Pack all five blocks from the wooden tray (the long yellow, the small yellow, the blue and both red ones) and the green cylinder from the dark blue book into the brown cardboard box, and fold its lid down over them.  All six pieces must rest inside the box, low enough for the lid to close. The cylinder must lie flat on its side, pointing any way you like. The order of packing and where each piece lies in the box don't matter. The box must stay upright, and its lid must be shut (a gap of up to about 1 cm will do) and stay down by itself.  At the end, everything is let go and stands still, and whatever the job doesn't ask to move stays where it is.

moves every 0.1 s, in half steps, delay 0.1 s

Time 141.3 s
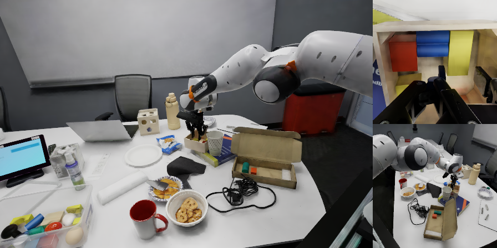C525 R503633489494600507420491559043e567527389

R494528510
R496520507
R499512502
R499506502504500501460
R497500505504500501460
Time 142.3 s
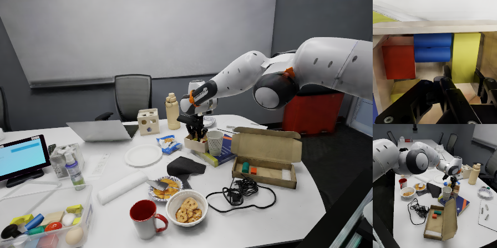C525 R503637490494600508420490559030e567530390

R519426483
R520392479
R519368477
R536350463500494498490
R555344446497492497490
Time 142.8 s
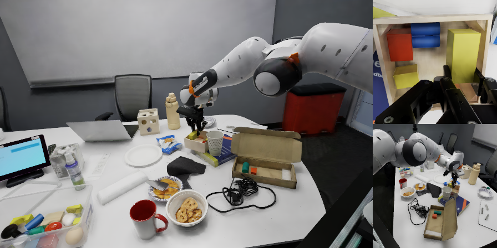C525 R503623491492599510421487560027e567519388

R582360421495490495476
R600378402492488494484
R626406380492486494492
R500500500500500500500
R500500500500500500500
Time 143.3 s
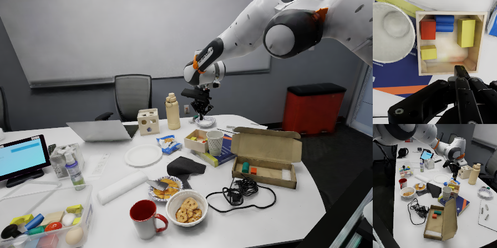C525 R511601486494599510419489557000e569496381

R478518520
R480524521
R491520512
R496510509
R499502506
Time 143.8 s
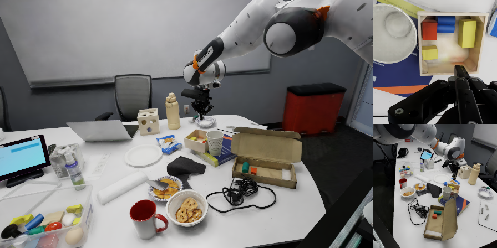C525 R511601485494599511418489556000e569495380

R499498506
hold
hold
R499504496
R499504496
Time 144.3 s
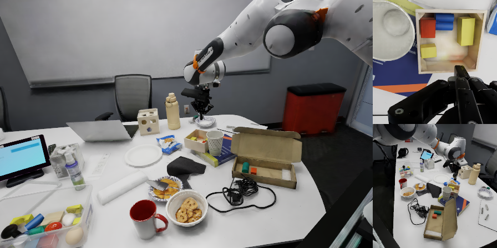C525 R511601486494599511419489557000e569496380

R499502496
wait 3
R488504494500496500500
R480508492500492500500
R466518487501468498500
R458526485505444495500
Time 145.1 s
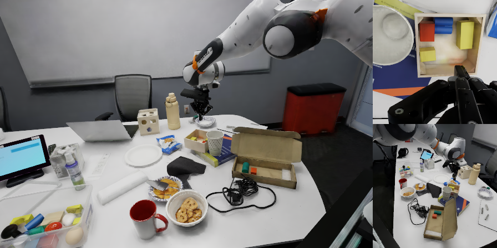C525 R509602485493599510418489556000e569497381

R456530488506424492500
R459530493508414490500
R463528500508410490538
R468528503510408491538
R470528505510408491536
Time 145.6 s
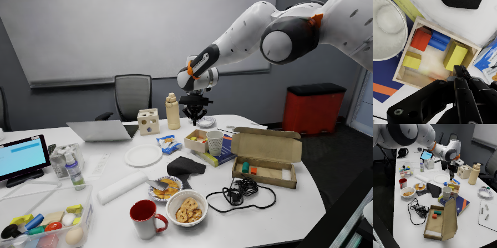C525 R501606480493599508402491518003e567500381

R472530504510406491526
R471532507510406491516
R469534507510406491507
R469540507511406493500
R469544507511404493500
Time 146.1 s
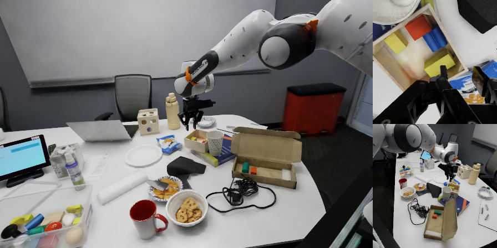C525 R495612478493600506410496456038e567506384

R469556507511412493500
R467566508511422495500
R472564511510446498500
R478558513508468498500
R486538518508482500500
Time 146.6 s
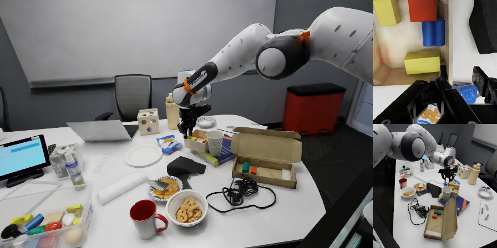C525 R490623476494600505439500421039e566513386

R488518519508488500500
R490506519508490500500
R492500516506492501500
R494500512506494501500
R496502511506494501500
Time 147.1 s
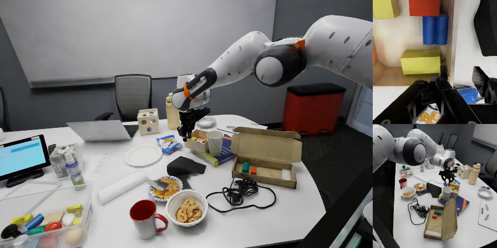C525 R489626477493600505442500419039e566518387

R498502509504494501500
R497502505
hold
hold
hold
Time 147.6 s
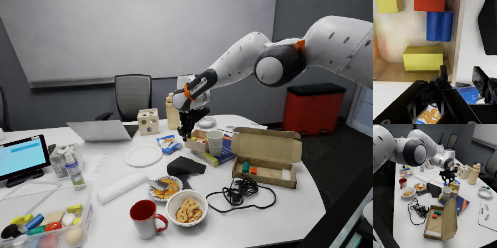C525 R489626478493599507444502417039e566518388

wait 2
R502508491
R503514485
R504522483500502498500
R506528480
R507528484
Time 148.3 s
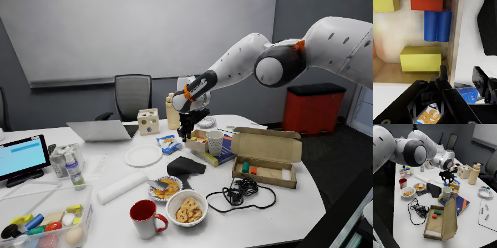C525 R488627478492599507444502417039e566519388

R505528486
R506518488
R504510491
R504502493
R503500493
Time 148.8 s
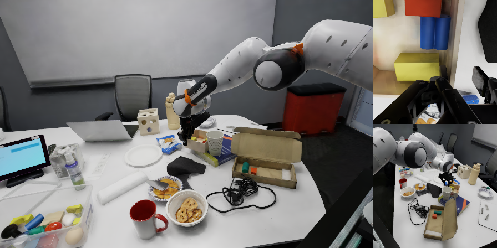C525 R489632476493599507445502417039e566521388

R503498493
R503498493
R503498493
R505498495
R505498497
R505498497
R505496497
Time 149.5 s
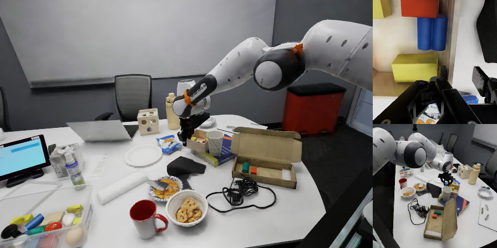C525 R489632476493599507444502417039e565521387

R506494499
R504494499
R504494499
hold
hold
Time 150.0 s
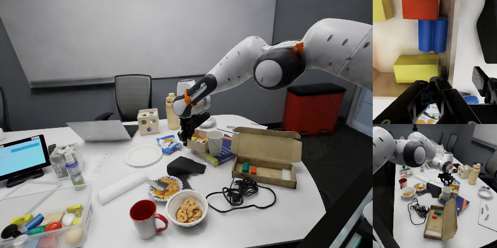C525 R489632476493600507443502418039e565520387

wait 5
R498504500
R496506501
R496512499
R496516499
R498520500
R499522504
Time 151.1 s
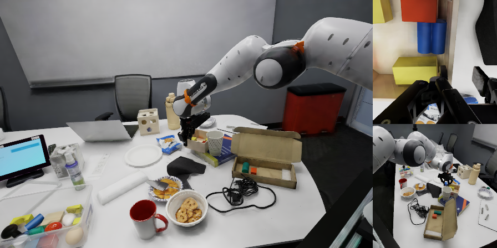C525 R490632475494600507444502418039e565519387

R498524509
R498526511
R502526516
R503524522
R504520526
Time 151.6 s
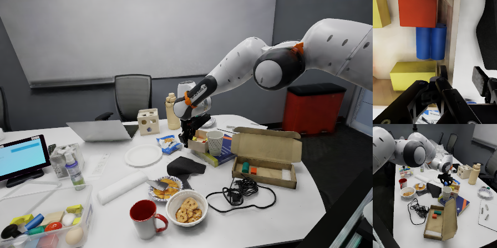C525 R490634474494600507444502418039e565520387

R502518528
R498516525
R493514522
R492512516
R489512515
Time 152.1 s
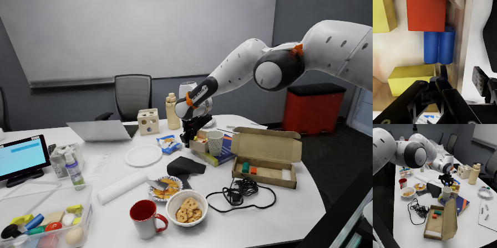C525 R492635476495600507443503418039e566521388

R491512514
R491512514
R491510514
R489502515
R489494513
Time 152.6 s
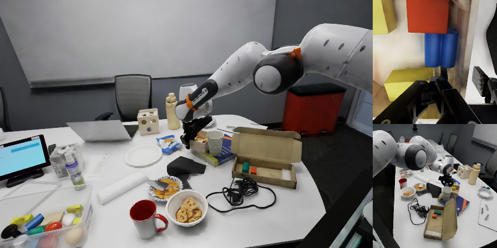C525 R492638476495600507443503418039e566523388

R489488507
R494490499
R497494495
R501498494
R503500493
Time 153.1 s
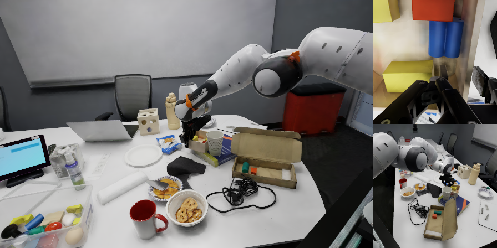C525 R491637479493599508444503417039e566525389

R503500495
R503500495
R501498498
R501498498
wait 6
R504490489
R506482482
R506456482
R503432487
R503414495502500501533
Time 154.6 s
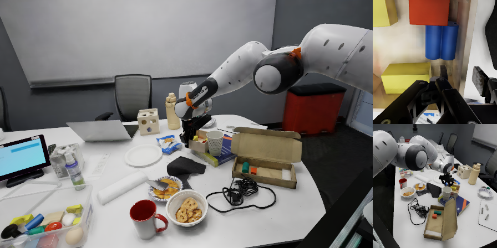C525 R491636477494600507443502418039e566523388

R506406499502500500533
R522434522503496503531
R536462547503492505521
R549494567504488507512
R551512576504488509500
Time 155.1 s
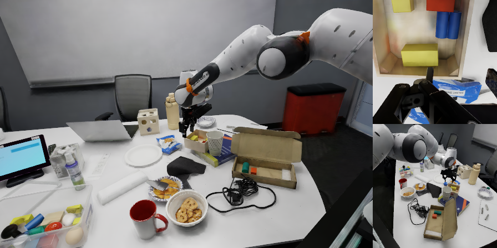C525 R492621481491599508446502416071e568514388

R536522567504492509500
R519530555506496509500
R498528537506498507500
R485522524505498505500
R479514517505498505500
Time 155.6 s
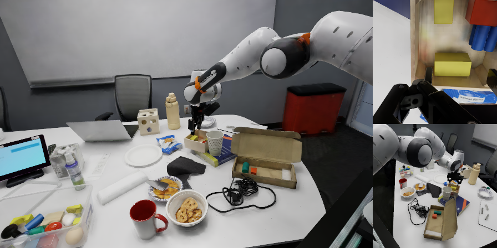C525 R502624490488599507449500414072e573516393

R479508517505500503500
R483506516507500503500
R486508518505500503500
R489508513
R492508510
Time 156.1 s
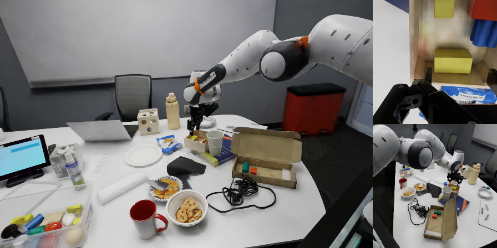C525 R500624491487599508450500414072e573517393

R496504507
R497502505
hold
hold
R501498498
